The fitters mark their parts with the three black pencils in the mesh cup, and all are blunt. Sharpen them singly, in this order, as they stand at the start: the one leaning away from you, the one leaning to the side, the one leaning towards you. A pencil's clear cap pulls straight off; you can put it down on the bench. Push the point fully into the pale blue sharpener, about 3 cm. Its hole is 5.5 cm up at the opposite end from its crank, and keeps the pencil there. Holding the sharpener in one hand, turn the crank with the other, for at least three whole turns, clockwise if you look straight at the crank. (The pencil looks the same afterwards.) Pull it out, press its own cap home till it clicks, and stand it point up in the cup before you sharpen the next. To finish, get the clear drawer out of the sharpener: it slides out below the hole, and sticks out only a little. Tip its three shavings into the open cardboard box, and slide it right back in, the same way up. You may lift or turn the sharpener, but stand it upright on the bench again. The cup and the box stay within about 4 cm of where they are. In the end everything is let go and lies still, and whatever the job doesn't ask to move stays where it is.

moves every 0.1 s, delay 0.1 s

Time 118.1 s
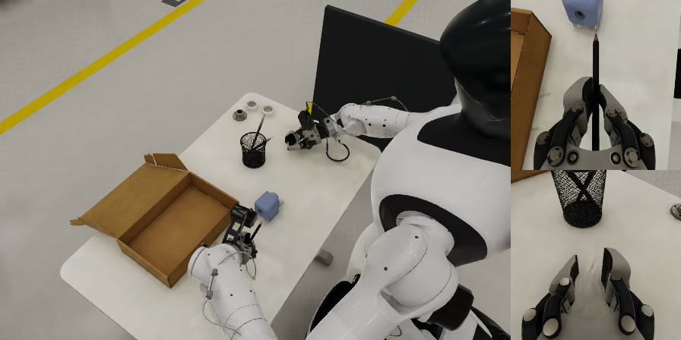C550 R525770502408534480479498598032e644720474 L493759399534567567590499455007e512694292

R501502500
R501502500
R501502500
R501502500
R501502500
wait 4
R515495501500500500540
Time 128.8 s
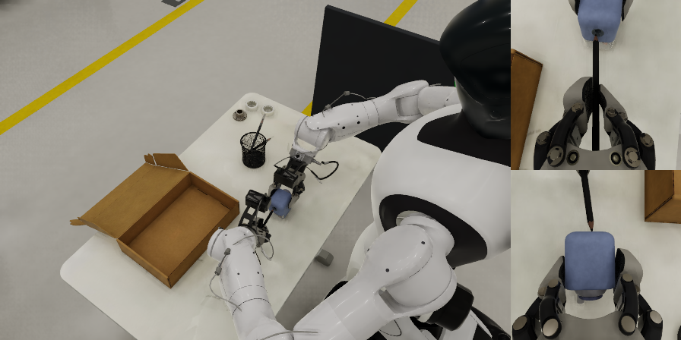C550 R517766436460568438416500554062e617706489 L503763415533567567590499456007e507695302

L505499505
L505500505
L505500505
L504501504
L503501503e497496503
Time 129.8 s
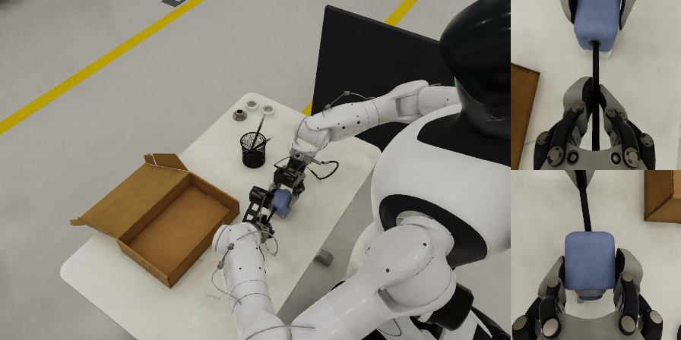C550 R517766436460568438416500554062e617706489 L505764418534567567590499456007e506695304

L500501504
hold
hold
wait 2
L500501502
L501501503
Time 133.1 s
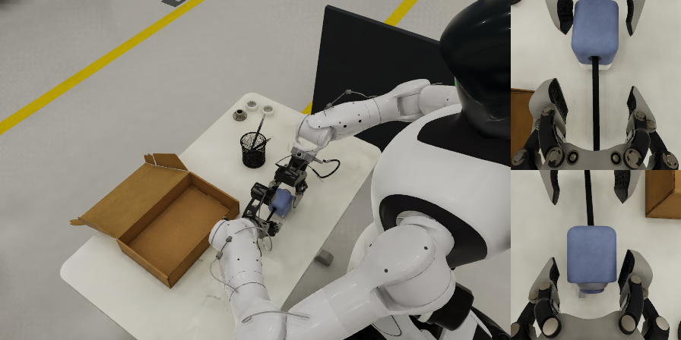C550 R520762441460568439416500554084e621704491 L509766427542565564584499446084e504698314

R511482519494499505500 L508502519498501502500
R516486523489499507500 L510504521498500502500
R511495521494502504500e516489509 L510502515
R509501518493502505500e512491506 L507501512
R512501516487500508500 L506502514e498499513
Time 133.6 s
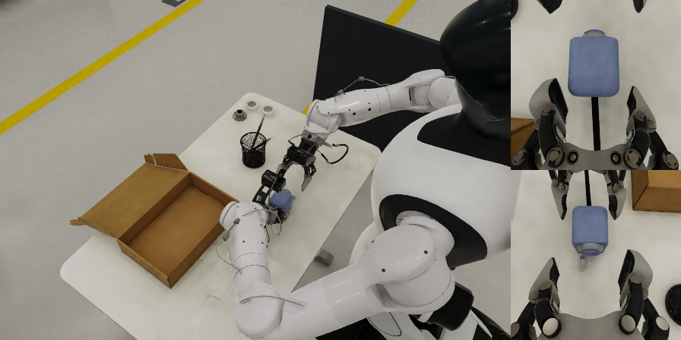C550 R525756448454555430415498553084e629701494 L513767434541567562584500446084e504700322

R517512521486502508460 L510501516e498499514
R515514515486502509460 L507501512
R513516507487501508466 L503501506500500500460
R510516503489501506484e494506496 L500500502500500500460
R508515500491501505494e492503498 L498500501500500500460
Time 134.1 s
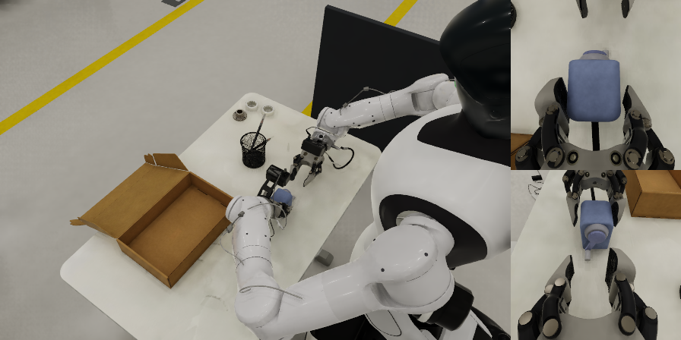C550 R533763453447527420417498555040e632704492 L517767439541567562584500445061e503700326

R506511501495500502500 L499500501500500500460
R502505501 L499500501500500500460
L499500501500499500460
hold
hold
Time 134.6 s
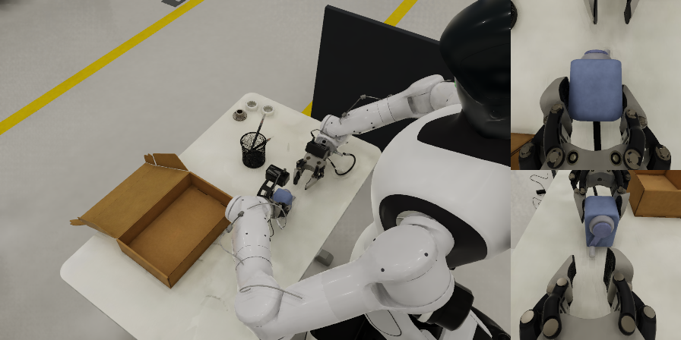C550 R534765453446524419416499555039e630705492 L516767439541567562584500446061e503700326

L500496500
L500493500
L499491501
Re497493504 L499489502
Re496492505 L499489502
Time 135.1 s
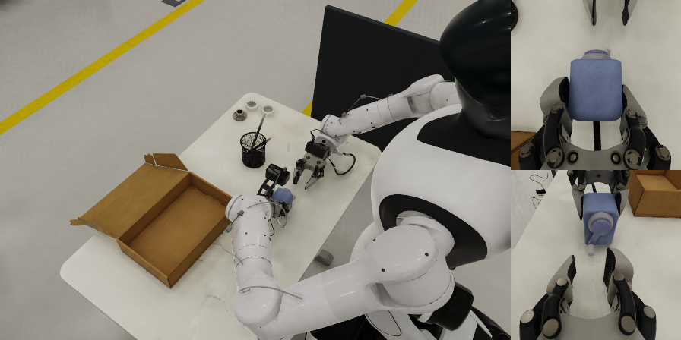C550 R533764453446523419417499555039e630704492 L516765439541567562584499446061e503699325

R501501501 L499490502
L499492502
L499495501
L499497501
L499498501
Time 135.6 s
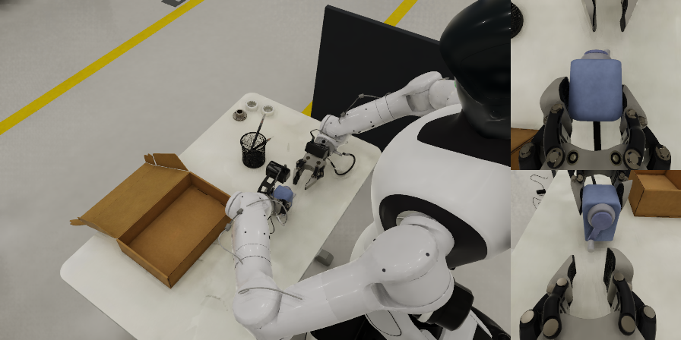C550 R534765453447524419416499555039e629703493 L516763439541567562584499446061e503698324

L499498501
L499498501
L499498501
L499498501
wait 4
R496505495500499500495
R493509491500499501495
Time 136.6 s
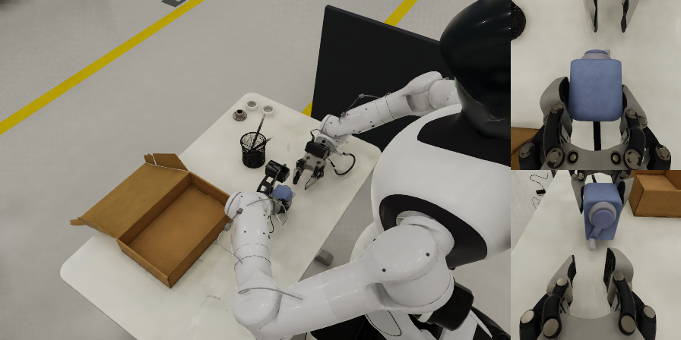C550 R532766452447524419416499555036e627704492 L516762439541567562584500446061e502698324

R492509489500498501495
R494508492500498500495
R495505492
R496502492e493497501
R496502493e493496502
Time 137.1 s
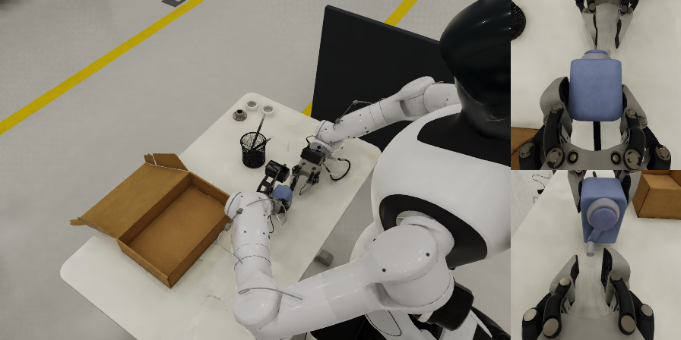C550 R530768449447523418416498554031e623705490 L516762439541567562584500446061e502698324

R497502492
R496502492
R497502494
R498501496500500500495
R499501498500500500495
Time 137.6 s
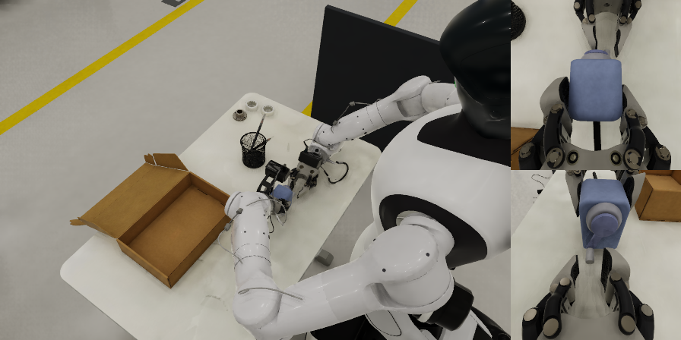C550 R528769447448523418415498553029e621705490 L516762439541567562584500446061e502698324

R500501498500500500495
R500501499500500499495
R501501499500500499495
R501500498500500500495
R500500498500500500495
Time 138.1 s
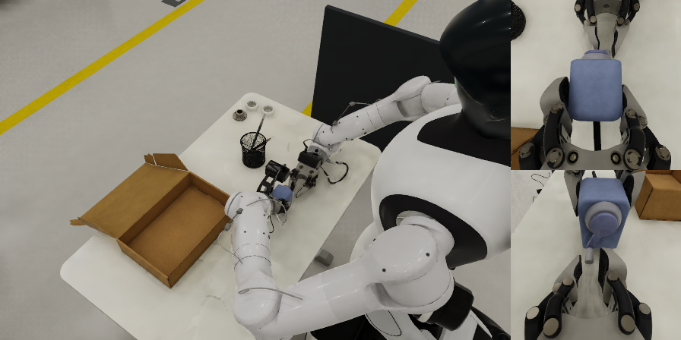C550 R528769447447524418416498554021e621705490 L516762439541567562584500446061e502698324

R500499497500499500495
R500499497500499500495
R500499497500499500495
R500499497500499500495
R500499497500499500495
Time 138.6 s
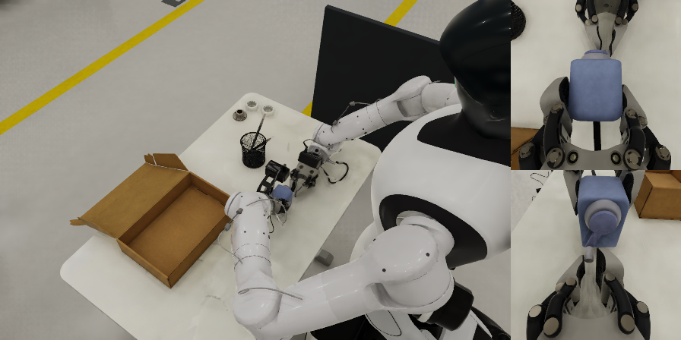C550 R528769447448524418416499554013e622705490 L516762439541567562584500446061e502698324

R500499497500500500495
R500499497500500500495
R500499497500499500495
R501499497499499501495
R501499497499499501509
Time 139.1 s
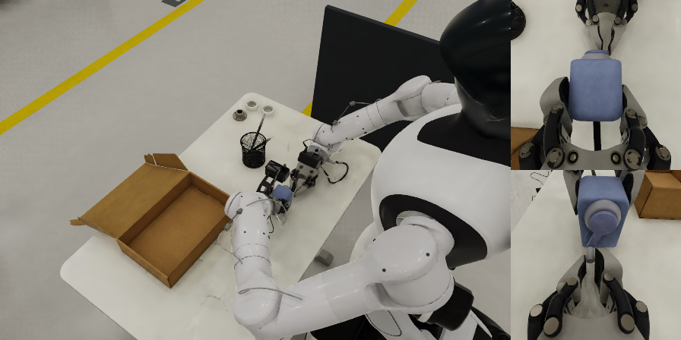C550 R528769447448524418415498553011e621705490 L516762439541567562584499446061e502698324

R500499497
R500499497
R500499497
R500499497
R500499498
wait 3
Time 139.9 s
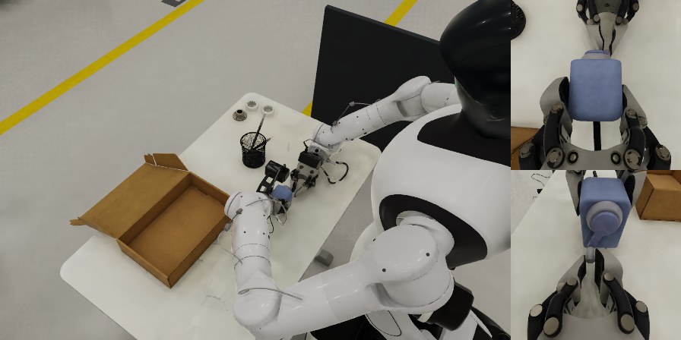C550 R528769447448523418415498553011e623705491 L516762439540567562584500446061e502698324

hold
R505496495
R511492492
R514486490
R512483491
R508480494
R506479496
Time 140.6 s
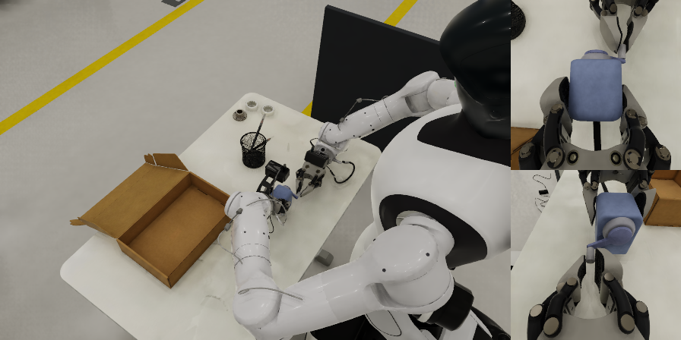C550 R533762443448523418415499553012e628701494 L516762439541567562584499446061e502698324

R502478498
R499478500
R494478502
R491478504e497487507
R488480507e494488506
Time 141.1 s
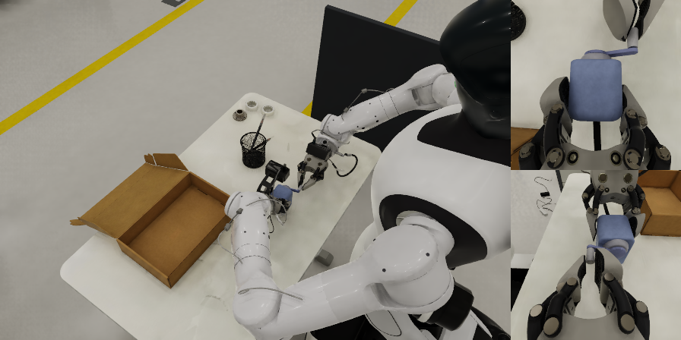C550 R532753444448523418415499553012e630698496 L516762439540567563584500446061e502698324

R487484508
R485491510
R481493513
R480497515
R480500516 L502500501
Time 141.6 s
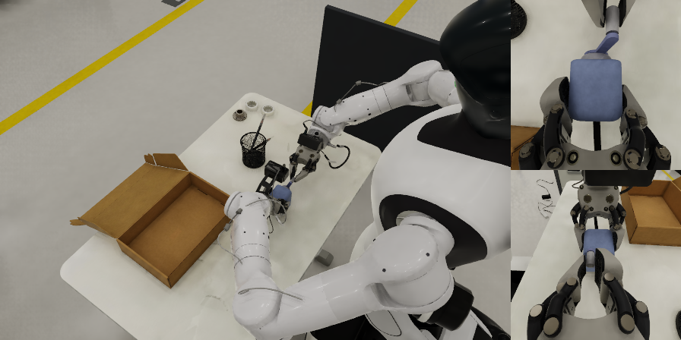C550 R525748447449522417415499552012e624696496 L515763439540567562584500446061e502698324

R481506516e480497499 L502499501
R482509516e479497498 L502499501
R486514513
R488518512
R492521510
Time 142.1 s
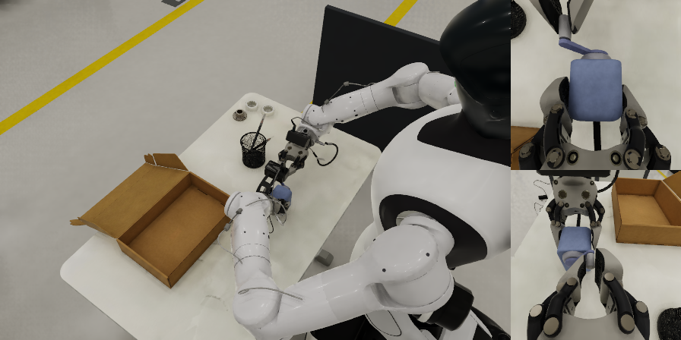C550 R517752452449522417415498552012e615697494 L516763439540567562584500446061e502698324

R494522508
R498524506
R501525504e489503494
R505524501e493501497
R509523500
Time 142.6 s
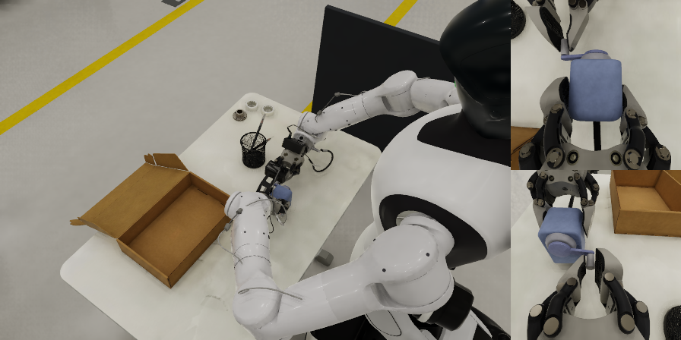C550 R516762453448522417415498552012e609701490 L516763439540567562584500446061e502698324

R512520498
R515520496
R517516493
R519513491
R521508489 L498500500
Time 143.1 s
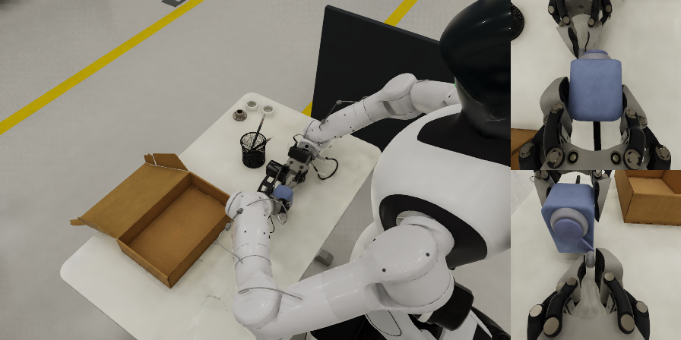C550 R522769450448522418415498553012e612702490 L517762439541567562584499445061e503698325

R521503488 L497501500
R520497488 L497501499
R518494488 L498501499
R516489489 L498501499
R514485490 L497502499
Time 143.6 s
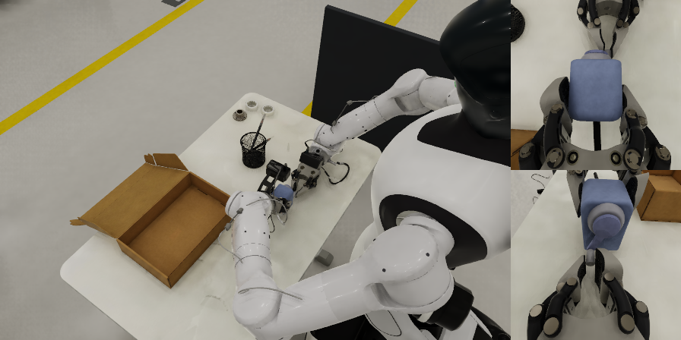C550 R530768445448523418415498553012e620700494 L517762439541566562584499445061e503698325

R511482492 L497502499
R508480494 L497502499
R503478497 L497502499
R500477499 L497502499
R496476502 L497502499
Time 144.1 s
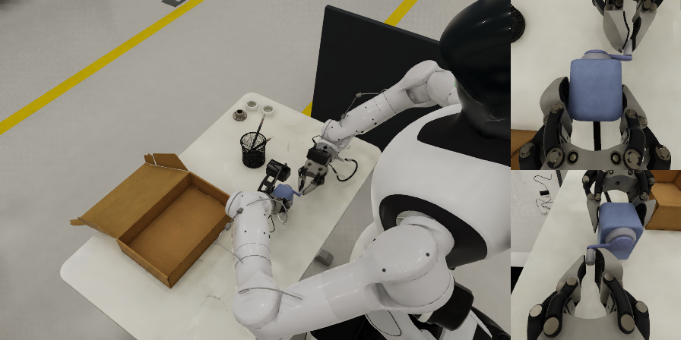C550 R534759443448524418415499553012e626695497 L517762440541566563584499446061e503698325

R493476504 L498503498
R489479506 L499502498
R487481508 L500502499
R484485510 L500502499
R482488512 L501502499
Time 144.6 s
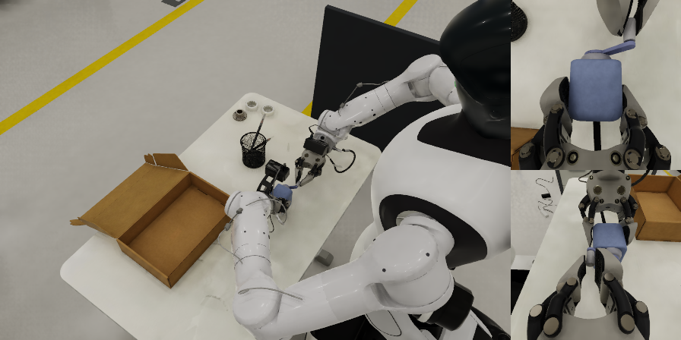C550 R529750445449523417415499552012e626692498 L516762439540567563584500446061e502698324

R488494510 L501501499
R488497511 L502501499
R488500511 L502500499
R486500512 L502500499
R492501509e492494502 L503500500
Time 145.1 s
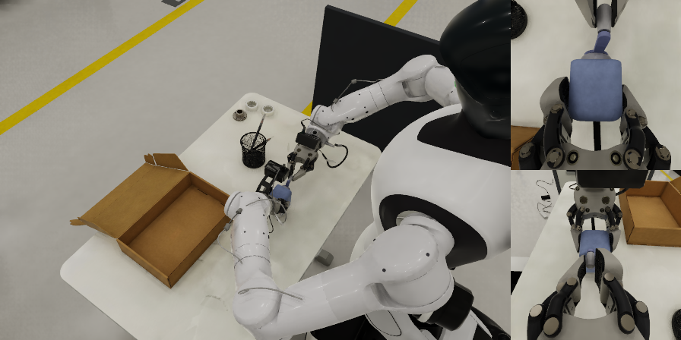C550 R524748448449522417415499552012e622692498 L515763439540567563584500446061e502698324

R494502509e493493502 L503499500
R494504508 L503499500
R493505509 L503500500
R493505508 L503500500
R494505508 L502499500
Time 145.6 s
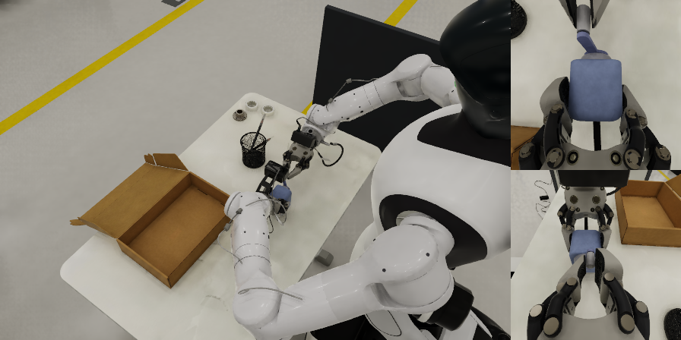C550 R521749450449522417415499552012e618691498 L515763439540567562584500446061e502698324

R496504507 L502499500
R498503506 L503499500
R499503505e498495502 L502499500
R499502505e498495502 L502499500
R500502504 L502499500
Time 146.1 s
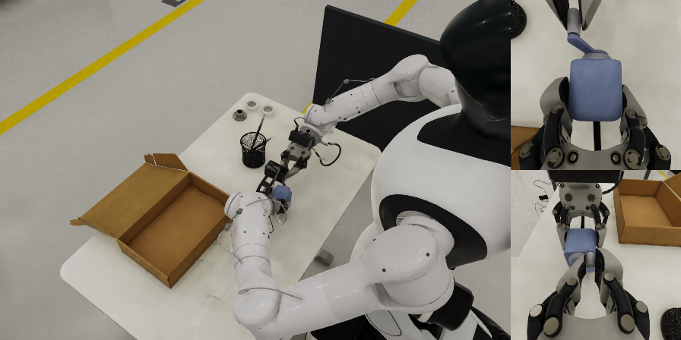C550 R520750450449522417415499552012e616691497 L515763439540567562584500446061e502698324

R500502504 L502499500
R500502504 L502499500
R500502504 L502499500
R500502504
R500502504
R500502504
R500502503
R500502503
R500501502
R500501502
R500501502
R500501502
R500501502
R500501502
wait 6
R495506504
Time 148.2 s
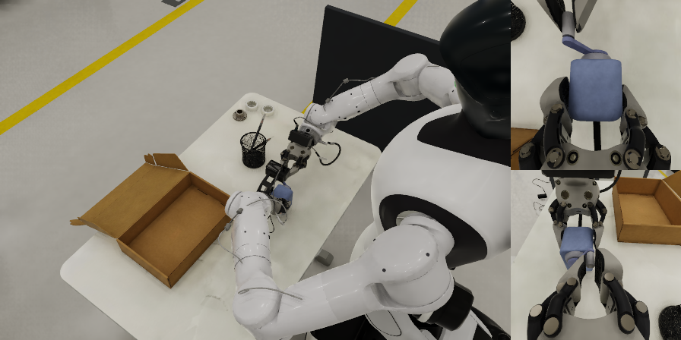C550 R520750451448523417415498553012e615691497 L516762439541567562584500446061e502698324

R490511507
R489515507
R491517504
R495519502
R498520500
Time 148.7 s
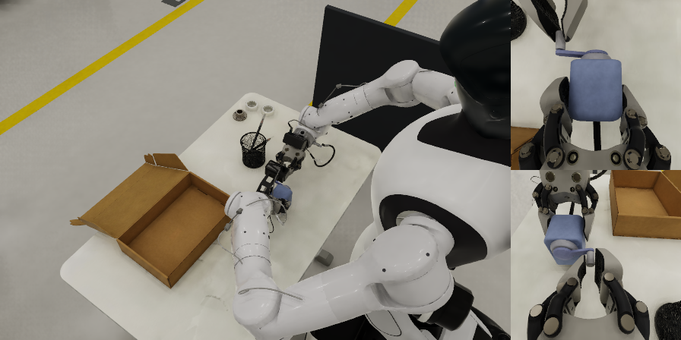C550 R516758454449523418415498553012e609695494 L516762439540567563584500446061e502698324

R501520498
R503520497e493506494
R507518495e497504497 L502499501
R511518493 L502499501
R513514491 L502498501
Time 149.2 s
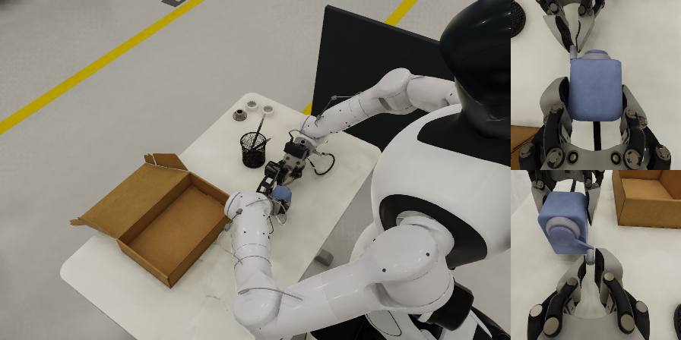C550 R518767453448523418415498553011e607698491 L516763439540567562584500446061e502698324

R517512488 L501498502
R519506485 L500499502
R520503482 L499499502
R519497480 L498500501
R519493480 L497500501
